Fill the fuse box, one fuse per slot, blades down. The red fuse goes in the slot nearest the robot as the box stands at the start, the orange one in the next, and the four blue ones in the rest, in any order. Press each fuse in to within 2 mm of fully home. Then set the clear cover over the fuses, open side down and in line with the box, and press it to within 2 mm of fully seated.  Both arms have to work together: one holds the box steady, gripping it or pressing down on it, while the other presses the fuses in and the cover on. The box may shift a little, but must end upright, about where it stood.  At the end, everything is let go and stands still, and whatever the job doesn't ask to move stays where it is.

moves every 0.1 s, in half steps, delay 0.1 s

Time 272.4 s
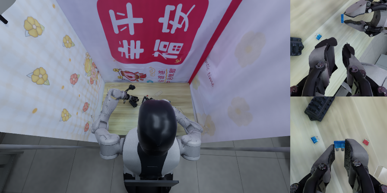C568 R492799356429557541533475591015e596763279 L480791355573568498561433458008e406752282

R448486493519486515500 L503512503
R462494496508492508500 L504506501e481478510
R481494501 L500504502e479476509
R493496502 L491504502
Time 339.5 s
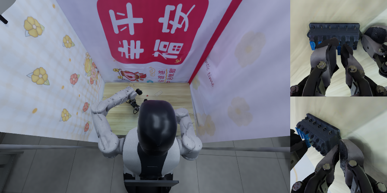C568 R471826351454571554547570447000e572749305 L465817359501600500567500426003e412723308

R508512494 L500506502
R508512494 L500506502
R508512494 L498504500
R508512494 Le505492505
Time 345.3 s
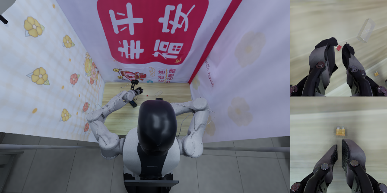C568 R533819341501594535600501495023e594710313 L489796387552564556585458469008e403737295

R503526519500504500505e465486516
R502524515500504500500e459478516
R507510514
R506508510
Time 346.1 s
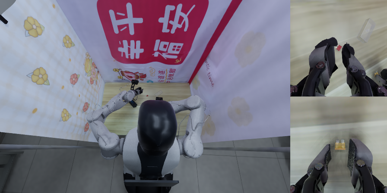C568 R534825345501594535600502492028e586707316 L489796387552564556585458469008e403736295

R501512502
R500512500e478496505
R500508500e480492505
R503502503
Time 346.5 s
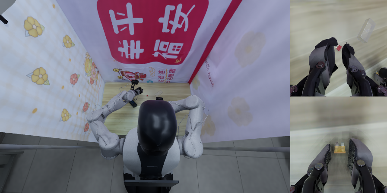C568 R534827345501594535600502491028e584707317 L489796387552564556585458469008e403736295

hold
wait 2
R501502502500500498494
R501502502500500498494
R500500500500500500488
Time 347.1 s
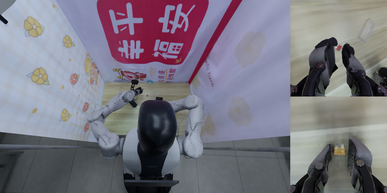C568 R534827345502593536600501491022e583706317 L489796387552564556585458469008e403736295

R500498498500500500488
R494474509498506508489e504474499
R484450521498514516491e516462494 L502500500
R469438550500528531494
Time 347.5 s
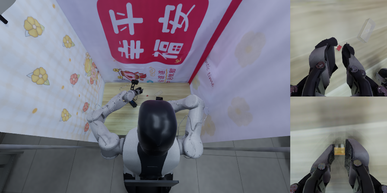C568 R533823346499594534599506487017e585704317 L489796387552564556585458469008e403736295

R451440564499540543494
R446446573500544548504
R444454573498544549500 L504498499498500500500
R445464571496544548500 L504498501
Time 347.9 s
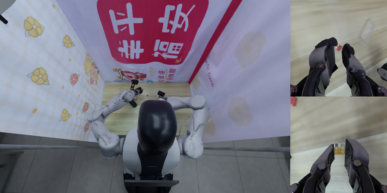C568 R522812359479591536584536459017e592704314 L489796387552564556585458470008e403736295

R444466573496544548500e523550491
R443470572494542548500e512558493 L502500500498500501500
R443472572492544548500
R438474573492544548500
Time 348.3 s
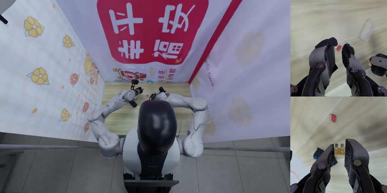C568 R509805376460581543546559433017e593714313 L489795387552565556585458470008e403736296

R434476574492542548500 L500502500496500499500
R436480566493538544500
R440482559493534537500 L501498502
R451490539494522525500 L504498501
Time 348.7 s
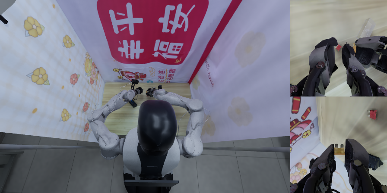C568 R498801389451571551510563423017e588723314 L490796387552565555585457471008e404736296

R460492527496514517500e473536499
R478496513498506508500e486526497
R491498504
R498500500
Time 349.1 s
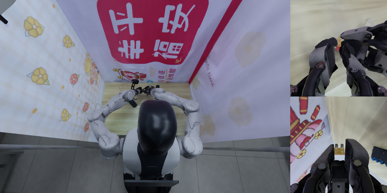C568 R494801391450569552503562422017e585727314 L490796387552566555585457471008e404736296

hold
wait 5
L503506505499498498500
L506510508497498495500
L507508504
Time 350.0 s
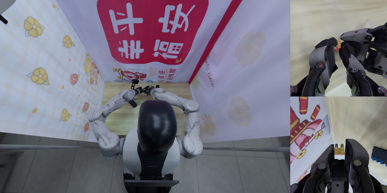C568 R494801391450569552503562422017e585727314 L490796388553565554585455472008e405737296

L505508503499498498500
L507508506
L507512506499498498500
L507510504
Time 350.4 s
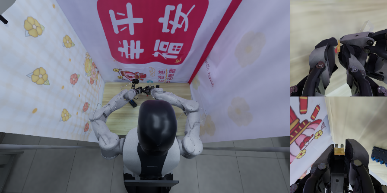C568 R494801391450569552503562422017e585727314 L492798389553565555584454473008e407738297

L505508503
L505506503
L503504503
hold
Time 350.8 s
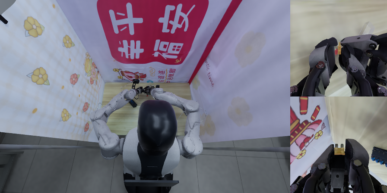C568 R494801391450569553503562422017e585727314 L492799390553565555584453474007e408738298

hold
hold
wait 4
L502500499500500500495
L500500498500500500495
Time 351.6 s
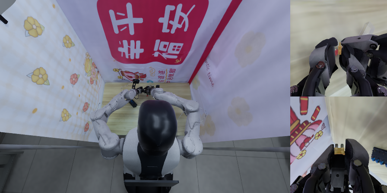C568 R494801391450569553504562422016e585727314 L492799390553565555585454474004e408738298

hold
hold
L503500497
L503500497
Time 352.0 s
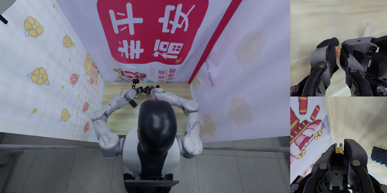C568 R494801391450569552504562422012e585727314 L492799390553565555585454474004e408738298

L503500497498500500504
L503500497
L503500497
L503500497
L503500497
L503500497
L503500497
L503500497
L503500497
R500496500500502500514 L503500497
R502494499500502500511 L501500496
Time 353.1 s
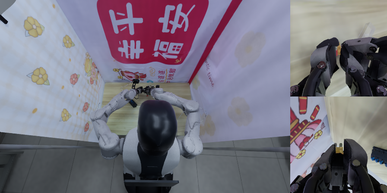C568 R494801391450569552504562422019e587727313 L492799390552565555585454474004e407737298

R511482474501500504507 L484498473496510509500
R517470451500498506500 L465496450491520520500
R501488414503496505500 L441504438487530536500
R484508391507494504500 L429514430484536547500
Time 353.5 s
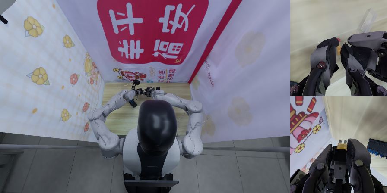C568 R494796382446566553502564423022e591727311 L487800380550576542586463465004e404733298

R462542373508488494500e514544479 L432518433483540551500
R456562380510488484500e485554486 L437518441481542551500
R445570391517488473500 L441522446479540550500
R438578396522486462500 L446526451481540551500e530484530
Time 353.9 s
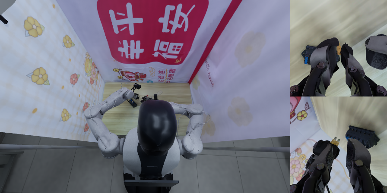C568 R485805359449565556514571431022e589734309 L475805365528595516581486442004e403725302

R440582419521486458500 L455532458482536545500e536494528
R446584443520488460500 L462536464482530539500
R469566478515494473500e429542488 L470536480489520528500
R483552494506496485500e461536484 L481534493496510517500
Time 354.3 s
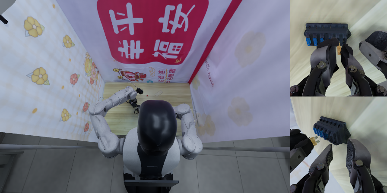C568 R473819346460568561538573443022e573740310 L468811356503600500567498426004e409723307

R502530509501502494500 L488522499498502508500
R504510507 L493508502
R505502503 L493500504
R505502503 L495500505
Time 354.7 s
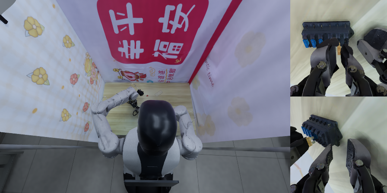C568 R473823347461569561539572443022e569743309 L468814356500600499566499425004e412724308

R505502503 L495500505
R505502503 L495500505
R505502503 L495500503
R505502503 L497500503
R503502503
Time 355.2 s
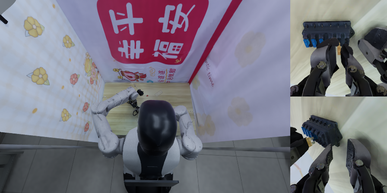C568 R473823347462569562539573443022e569743309 L467814356500600499566500425004e412724308

R503502503
hold
hold
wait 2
R497502503500498500478 L500500498504500501490
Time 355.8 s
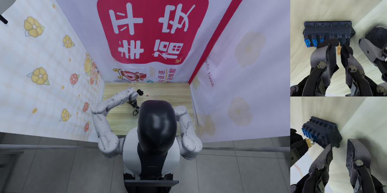C568 R474823347462569562539573443022e569743309 L467814356500600499566500425004e411724308

R494506509500496500478 L501502496
R491510512500496500488 L500506494
R487510511 L499508498
R490508506 L498506500e501488504
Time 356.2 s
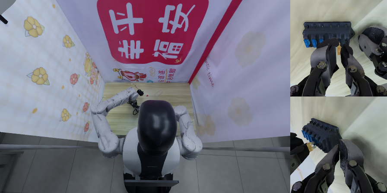C568 R473824350461569561540573444000e568744309 L467815356500600501566501425004e411724308

R492508500 L498506500e502486507
R494512500 L498504501
R494510499
R499510496 L500504498
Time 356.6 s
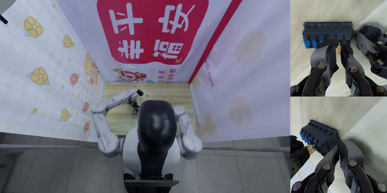C568 R472826351461568561540573444000e567744308 L467816356500600501566501425004e411723308

R502512490 L502506499
R505514489 L502506499
R505514489 L500504498
R505514489 Le501490504
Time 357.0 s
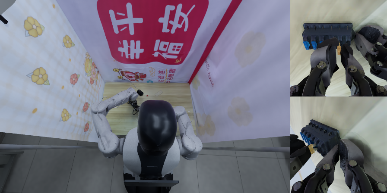C568 R471826351460567562539574445000e567745308 L467816356500600501566501425003e412722309

R504514491 Le501490504
R504512491
R505512489
R505514489
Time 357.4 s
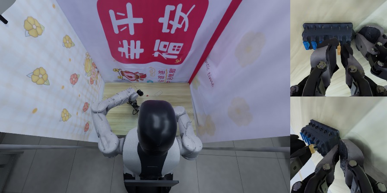C568 R471826351460567562539574445000e567745308 L467816356500600501566501425003e412722309

R504514491
R504512491
R505512489
R505512489
R505514489
R504514491
R504512491 L502502500
R505512489
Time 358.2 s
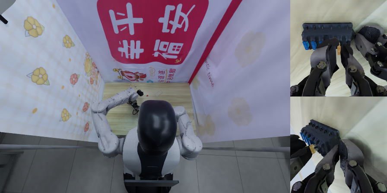C568 R471826351460567562539574445000e567745308 L467816356500600501566501425003e412722309

R505512489 L500504500
R505514489 L498506500
R504514491 L498508500
R504512491 L499508498
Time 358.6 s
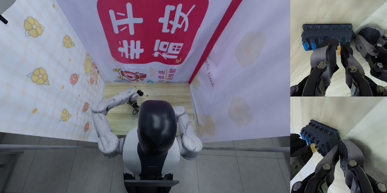C568 R471826351460567562539574445000e567745308 L467817356500600501566501425003e412722309

R505512489 L500506498
R505512489
R505514489
R504514491
R505512489
R505512489
R505512489
R505514489
R504514491 L500504500
R504512491 L500508498
R505512489 L500510498
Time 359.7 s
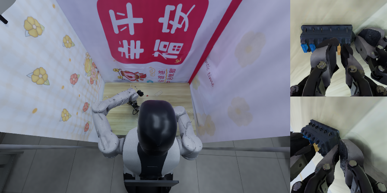C568 R471826351460567562539574445000e567745308 L467818356500600501566501425003e413723309

R505514489 L501512496
R505514489 L501512494
R505512489 L501510496
R505512489 L500510494
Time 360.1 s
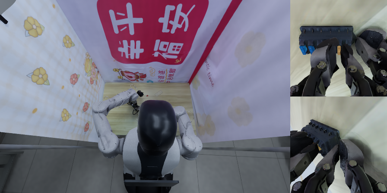C568 R471826351460567562539574445000e567745308 L467820356499600502566502425003e413723309

R505514489 L498512491
R505514489 L500510492
R505512489 L500510492
R505512489 L501504496
R505514489 L502498500
R505514489
R505512489
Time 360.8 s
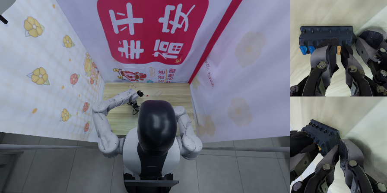C568 R471826351460567562539574445000e567745308 L467820356499600501566502425003e413723309

R505512489
R505514489
R505514489
R505512489
R505512489
R505514489
R504498491 L500490500500500500514
R506484493500500500500 L500482500500500500506
R520464509503490495500 L507460512501498486500
R535450525507482489500 L514444526502498474500
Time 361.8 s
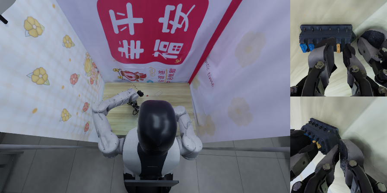C568 R474822351459568561544573447000e571739311 L468815357506600501566497425008e410722307

R549450543512464476500 L524438551507490454500
R552460546515448467500 L535444565511484439500
R554468555516444463500e537420524 L528456569512474437500
R552474554514446460500e524426519 L527466565509468440500
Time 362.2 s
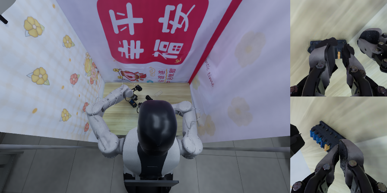C568 R482816358455572552570565471000e576728315 L475805368540591510569478431008e404723303

R551482552512448460500 L527474558508462444500
R549486552512446460500 L525478556509456447500e483548463
R548490553513446458500 L519484546507458454500e488548464
R548494553513446458500 L517488537506462460500
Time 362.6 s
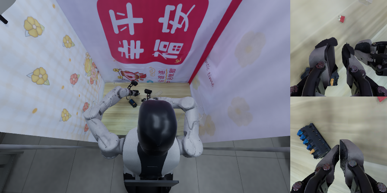C568 R493814368459582539591540513000e575713318 L482799381566566534573452451008e400730297

R548496553511446457500e459456506 L512492528502472474500
R548500553509448455500e451470504 L506496516500482484500
R541506552506454458500 L504494507500492492500
R536510546505460462500
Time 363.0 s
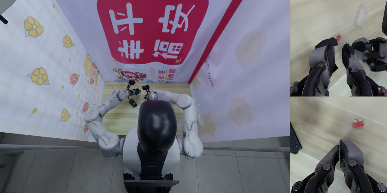C568 R502815377472591530587512547000e566707319 L483799383569559542573445458008e400734294

R527514534505472472500
R519516523502484482500
R508512508500492492500
R501506502
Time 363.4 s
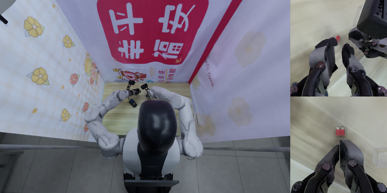C568 R505817381478593529583502556000e560707319 L483798383569559542573445459008e400734294

R500502498
R499500498
hold
hold
